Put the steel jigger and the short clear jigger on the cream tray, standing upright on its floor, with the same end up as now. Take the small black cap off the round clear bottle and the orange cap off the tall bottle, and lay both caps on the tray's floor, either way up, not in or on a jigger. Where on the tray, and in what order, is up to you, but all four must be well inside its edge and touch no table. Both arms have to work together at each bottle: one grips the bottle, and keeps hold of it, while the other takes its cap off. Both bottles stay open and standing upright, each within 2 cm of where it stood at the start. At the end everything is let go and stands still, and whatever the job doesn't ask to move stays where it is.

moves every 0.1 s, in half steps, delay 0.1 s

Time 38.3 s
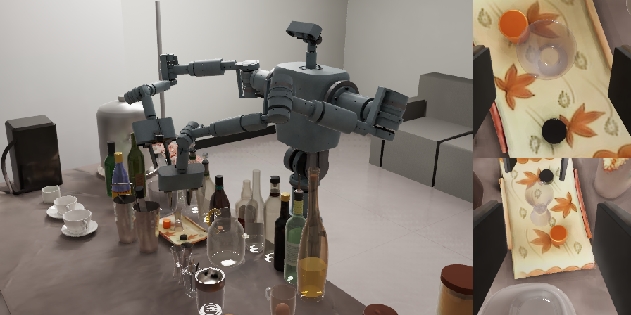C520 R431681715526579445410500457047e424624844 L448709687489591541597500524061e532604626

L523482387491528498500
L516488407491528498500
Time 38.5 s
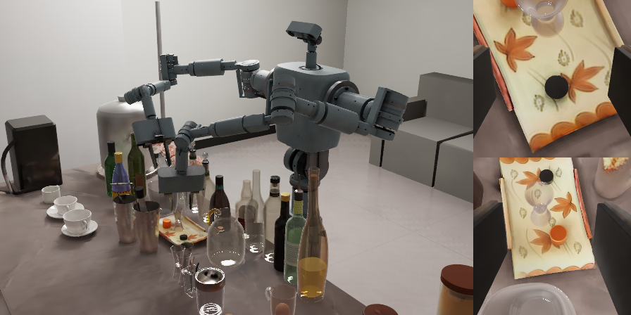C520 R431681715526579445410500457047e424624844 L450707678493592539599500516061e534604623

L511494431494528500500
L511498437494530500500
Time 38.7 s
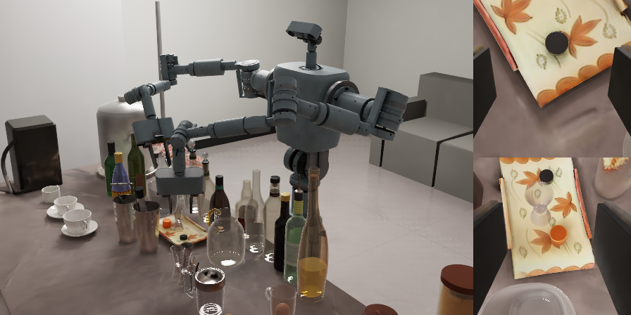C520 R431681715526579445410500457047e424624844 L452706667499593536600500502061e534605621

L511500437494530500500
L515502412494532501500
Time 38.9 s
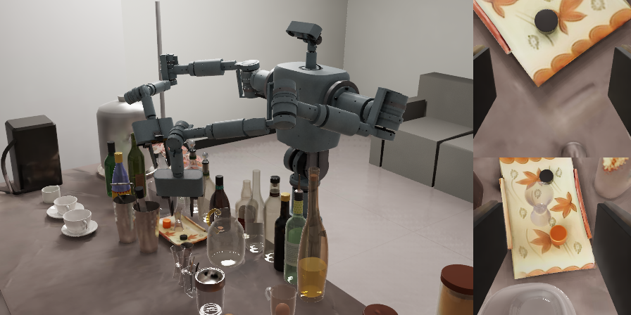C520 R431681715526579445410500457047e424624844 L454706660503594533599500490061e534608620

L518504390492534502500
L516504391494528501500
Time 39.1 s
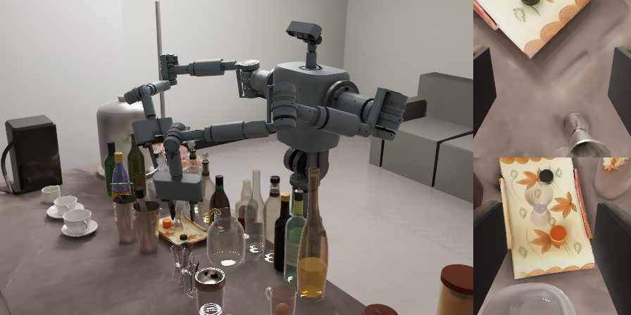C520 R431681715526579445410500457047e424624844 L455706652506595531598500480061e535609619

L515504395494524501500
L511504423496518501500
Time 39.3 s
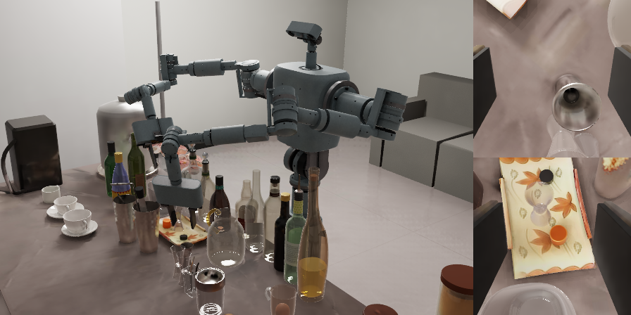C520 R431681715526579445410500457047e424624844 L457706637509596527594500467061e535612617

L506504451498510500500
L503504479
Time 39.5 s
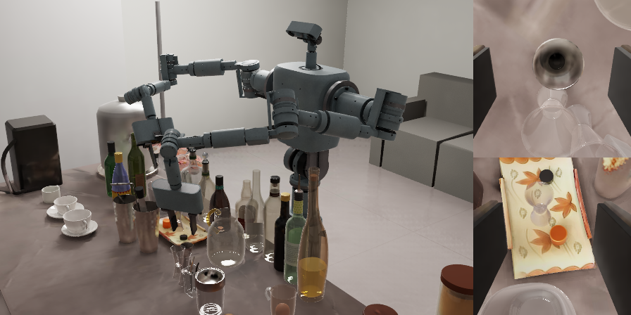C520 R431681715526579445410500457047e424624844 L458706632510596526593500463061e536613617

L501500496
L500500500
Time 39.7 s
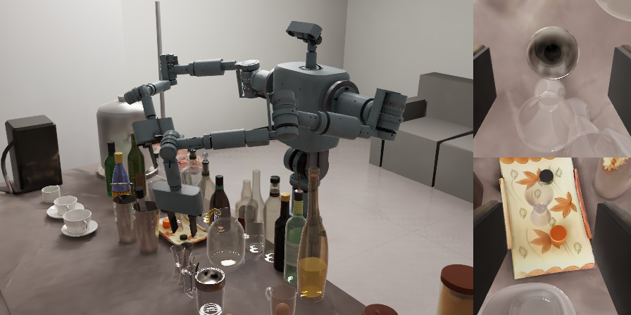C520 R431681715526579445410500457047e424624844 L458707631510596525593500463061e536614617

hold
L502512500
L502524501
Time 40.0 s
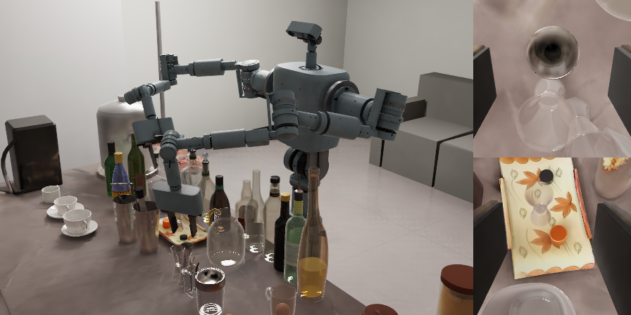C520 R431681715526579445410500457047e424624844 L458707631510596525593500463061e536615617

L503546503
L503564505
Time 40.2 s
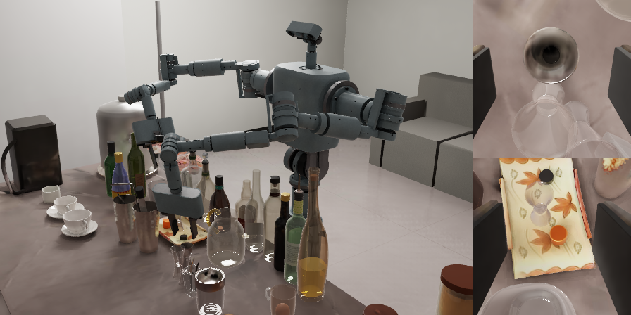C520 R431681715526579445410500457047e424624844 L459711631510596525593500463061e536617617

L506560509
L507550511
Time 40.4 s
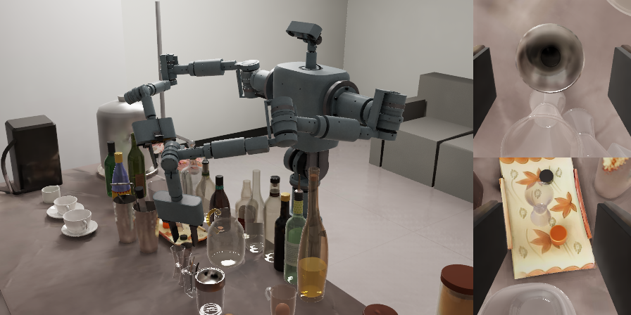C520 R431681715526579445410500457047e424624844 L459718632510596526593500463061e535620617

L506538507
L504530507
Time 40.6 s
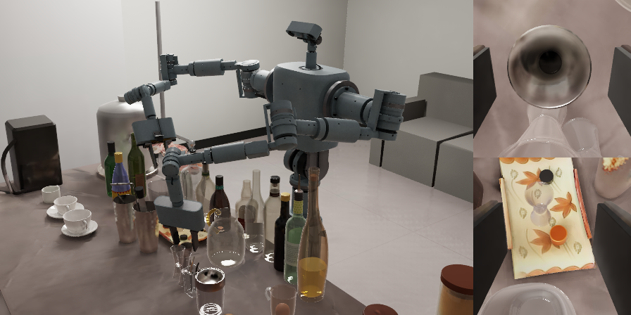C520 R431681715526579445410500457047e424624844 L459722633510596526593500463061e535623618

L503514503500500500466
L502504501500500500466
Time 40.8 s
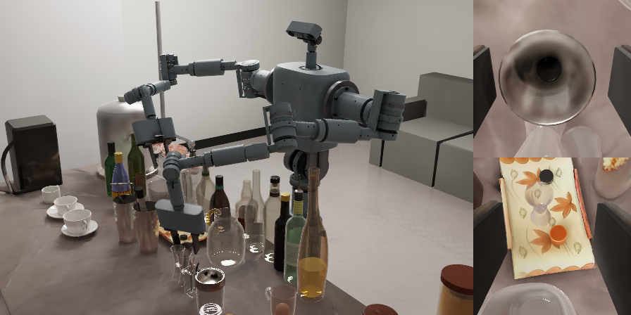C520 R431681715526579445410500457047e424624844 L460724634511596526593500463045e535624618

L500502502500500500483
L500502500500500500485
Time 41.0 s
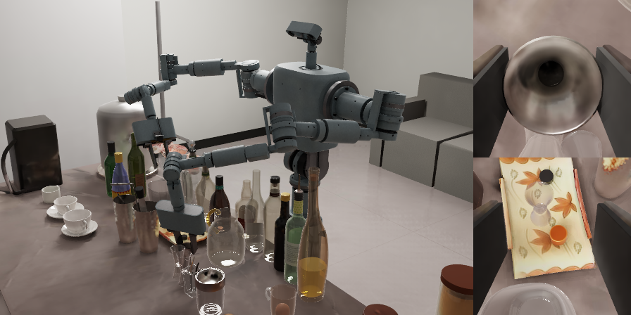C520 R431681715526579445410500457047e424624844 L460724634511596526593500463043e535624618

L502490501500500500485
L501478504500500500485
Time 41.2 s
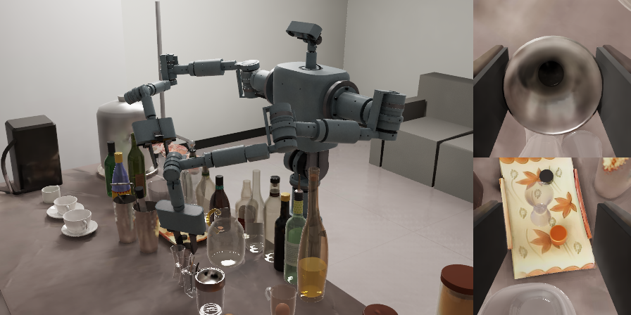C520 R431681715526579445410500457047e424624844 L460724634511596525593500462043e535623617

L501460504
L504450507
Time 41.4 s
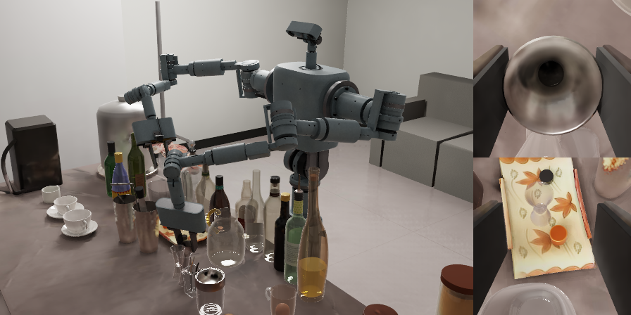C520 R431681715526579445410500457047e424624844 L460720634510596525593500463043e536620616

L501456506
L501468504
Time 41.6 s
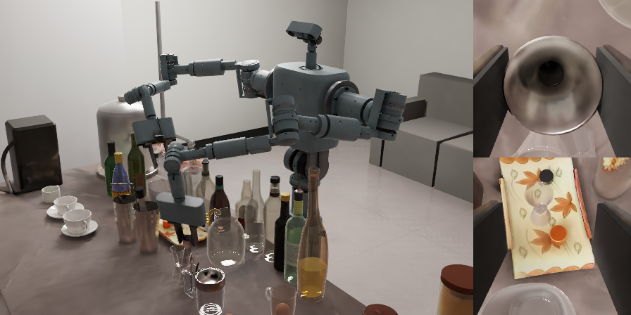C520 R431681715526579445410500457047e424624844 L460717635510596525593500463043e536617615

L500484502
L500496500
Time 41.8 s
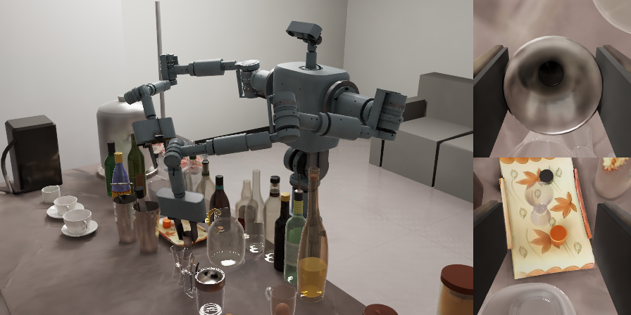C520 R431681715526579445410500457047e424624844 L461714635510596525593500463043e537615615

hold
hold
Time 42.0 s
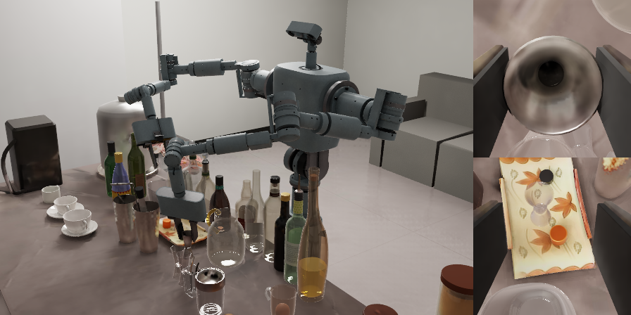C520 R431681715526579445410500457047e424624844 L461714635510596525593500463043e537614615

L496498517498492500490
L492494535498484500490
L490488566498472500490
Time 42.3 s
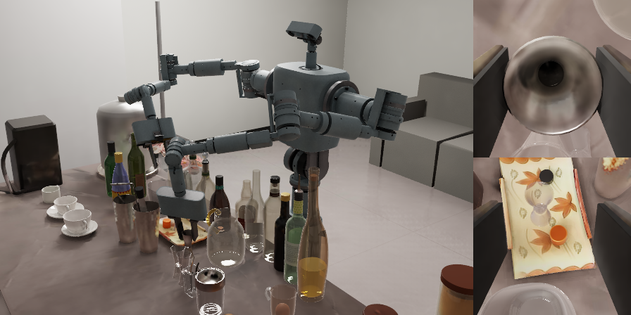C520 R431681715526579445410500457047e424624844 L460714637509596525594499467043e537613615

L485486595498458500490
L491486585498460500490
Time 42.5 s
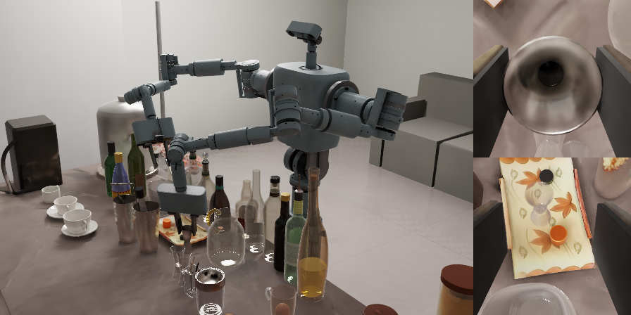C520 R431681715526579445410500457047e424624844 L458712648504597525599500485043e537607616

L494490574496464501490
L496492567496466499490
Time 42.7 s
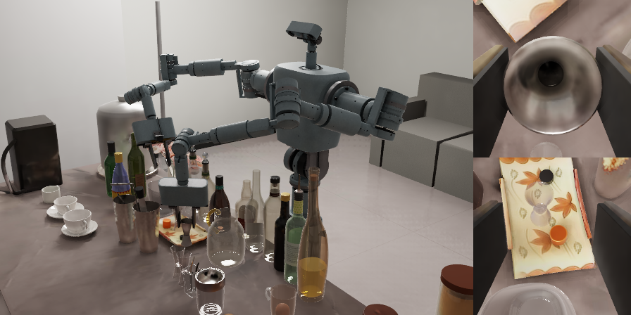C520 R431681715526579445410500457047e424624844 L457711657500597525600500500043e536602618

L498494566498468499490
L496492592500466500490
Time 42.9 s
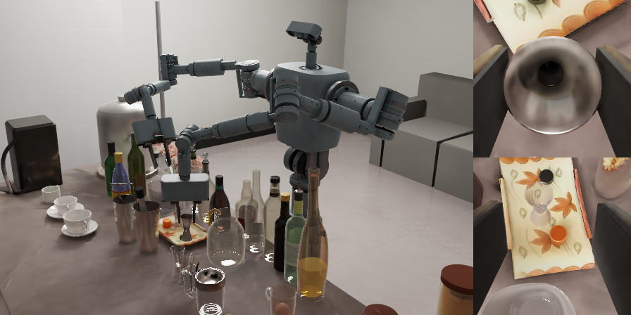C520 R431681715526579445410500457047e424624844 L457710664497597524599500513043e535598622

L498492616502462501490
L502506605502472501490e487486540
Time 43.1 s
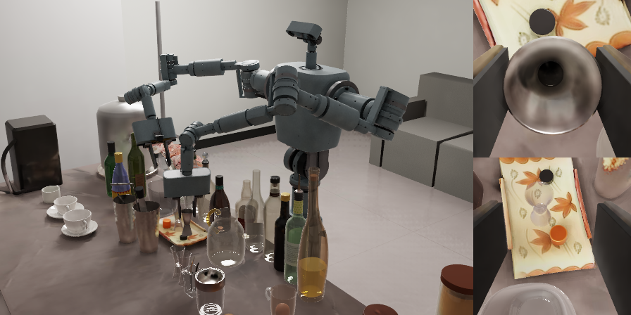C520 R431681715526579445410500457047e424624844 L456710676493597524596500528043e534595626

L502522582502482501490e487508530
L503540551504490501490
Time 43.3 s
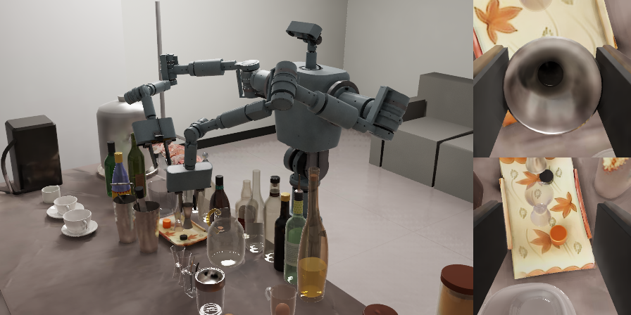C520 R431681715526579445410500457047e424624844 L456711685490596525594501535043e533594630

L503552522
L501544506
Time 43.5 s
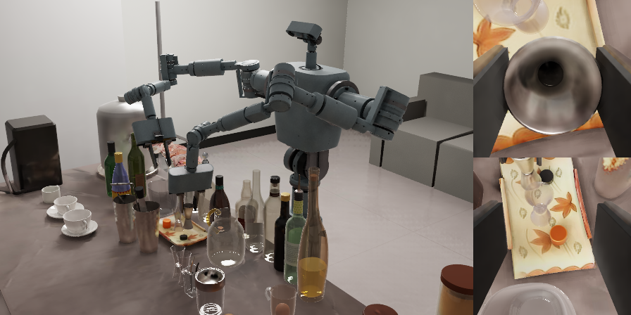C520 R431681715526579445410500457047e424624844 L456716687490596525593501536043e532597632

L501532504
L500516500500498500519e499528488
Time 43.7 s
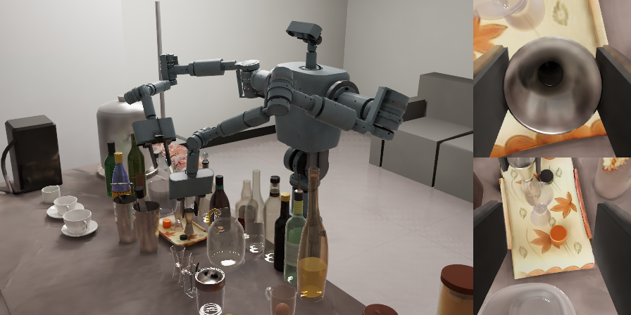C520 R431681715526579445410500457047e424624844 L456720688490596525593500536043e531600631

L502506500500498500519e502524483
L500500502500500500509
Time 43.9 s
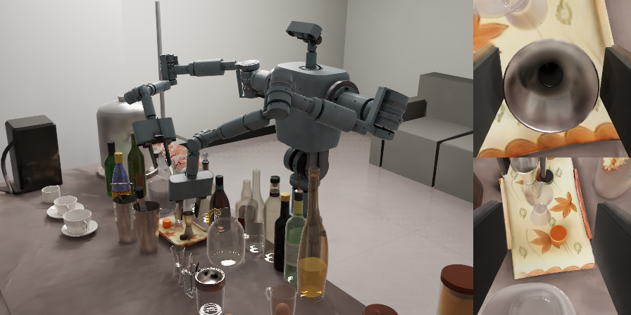C520 R431681715526579445410500457047e424624844 L456720688489596525593501537057e531601631

hold
hold
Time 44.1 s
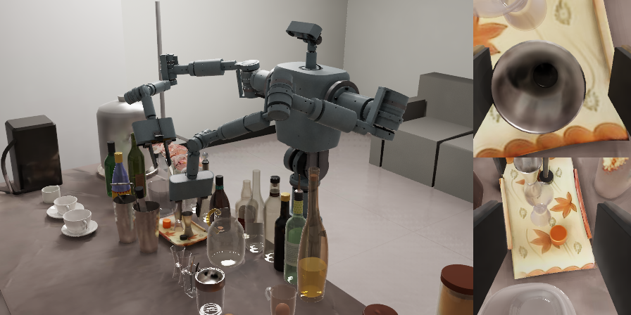C520 R431681715526579445410500457047e424624844 L456720688489596525593501537061e531602630

hold
L500488498
L499474496
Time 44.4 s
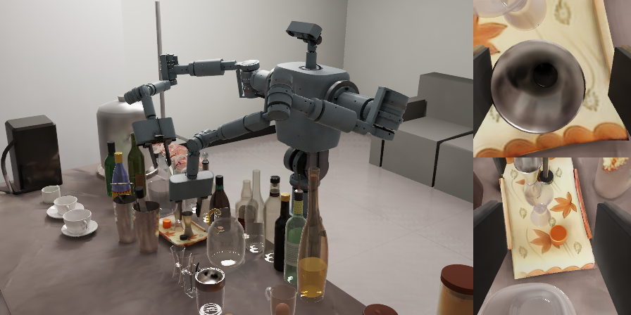C520 R431681715526579445410500457047e424624844 L456720688489596525593501537061e531602630

L497450497
L497432495
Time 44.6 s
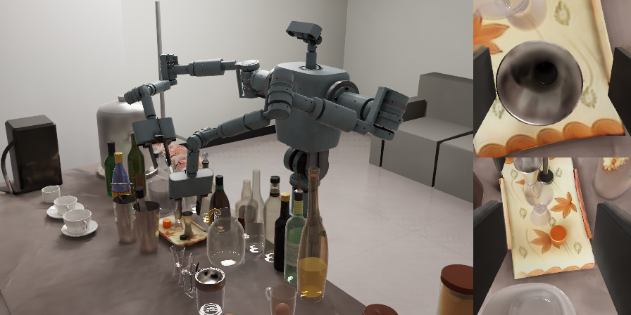C520 R431681715526579445410500457047e424624844 L456715688490596525593500537061e532599629

L497438495
L499450494
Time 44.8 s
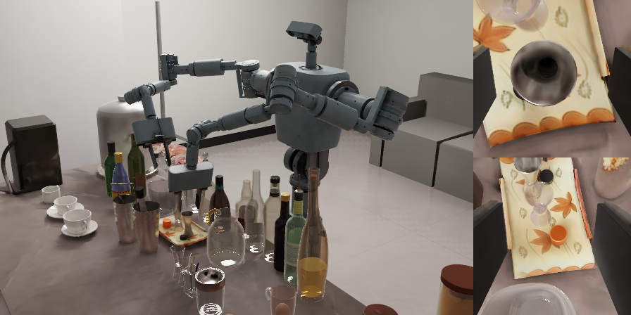C520 R431681715526579445410500457047e424624844 L456709687489596525593501537061e533595628

L501454498
L501454498
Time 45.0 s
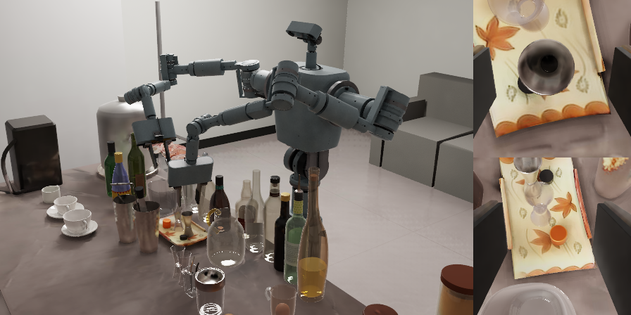C520 R431681715526579445410500457047e424624844 L456705687490596525593501537061e534593628

L501454498
L501452498
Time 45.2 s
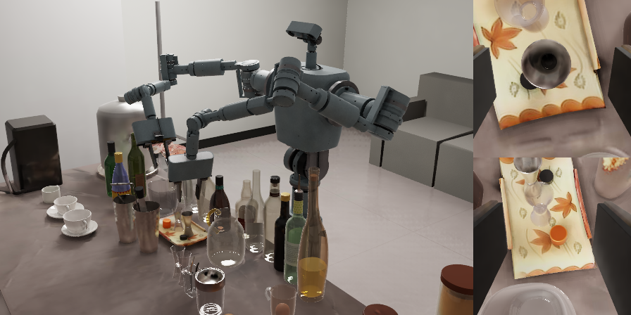C520 R431681715526579445410500457047e424624844 L456699686490596525593501537061e535589627

L501460498
L501466498
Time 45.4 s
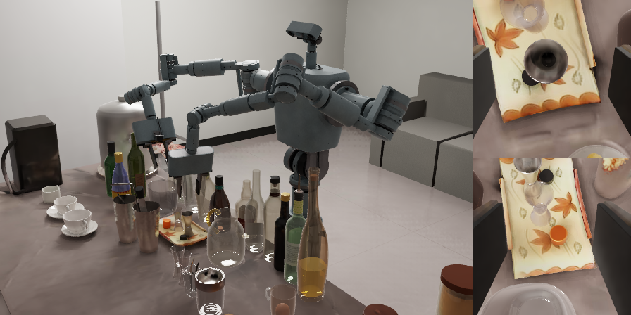C520 R431681715526579445410500457047e424624844 L457696686489596525593501537061e536587627

L500480500
L500494500e502488508
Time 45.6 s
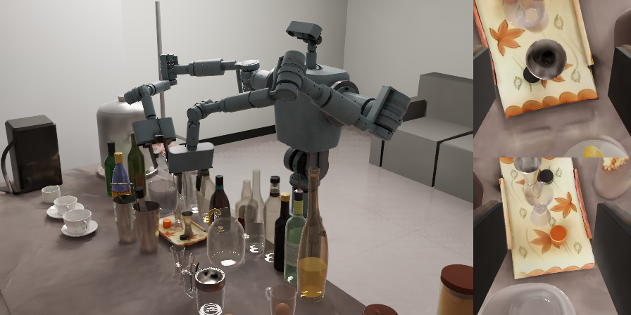C520 R431681715526579445410500457047e424624844 L457693686489596525593501537061e537585627

Le500490508
hold
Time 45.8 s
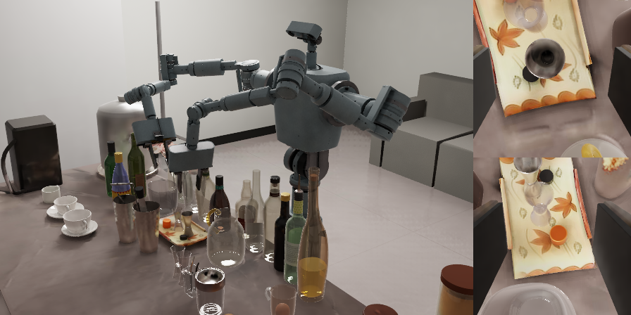C520 R431681715526579445410500457047e424624844 L457692686490596525593500537061e537584627

hold
hold
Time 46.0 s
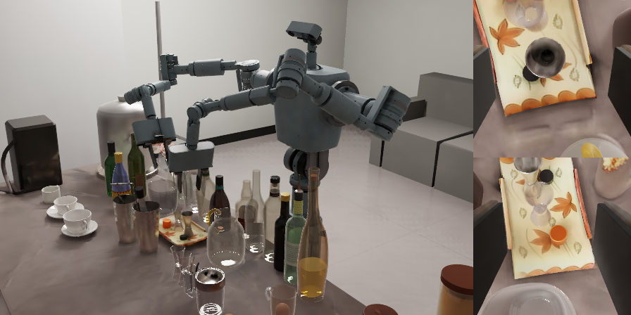C520 R431681715526579445410500457047e424624844 L457692686490596525593500537061e537584627

hold
hold
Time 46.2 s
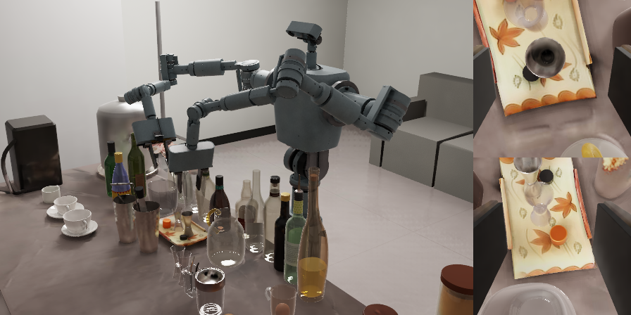C520 R431681715526579445410500457047e424624844 L457692686490596525593500537061e537584627

hold
hold
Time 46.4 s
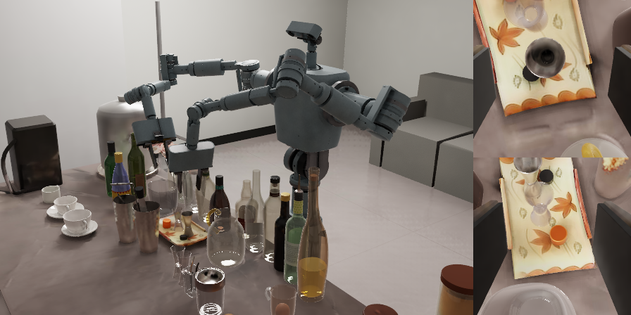C520 R431681715526579445410500457047e424624844 L457692686490596525593500537061e537584627

hold
hold
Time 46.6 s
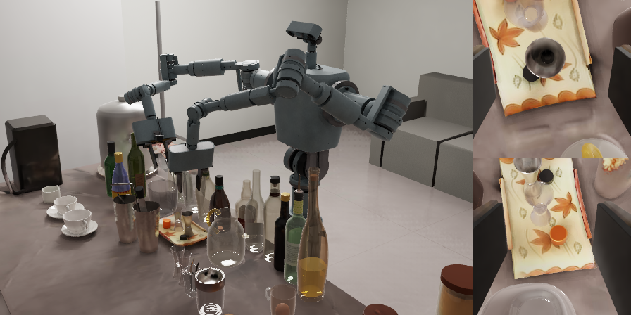C520 R431681715526579445410500457047e424624844 L457692686490596525593500537061e537584628

hold
hold
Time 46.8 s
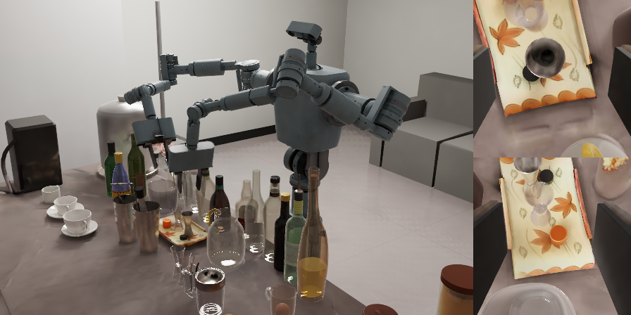C520 R431681715526579445410500457047e424624844 L457692686490596525593500537061e537584628

hold
hold
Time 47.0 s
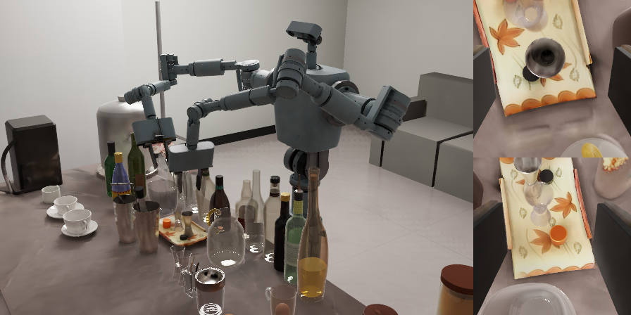C520 R431681715526579445410500457047e424624844 L457692686490596525593500537061e537584628

done
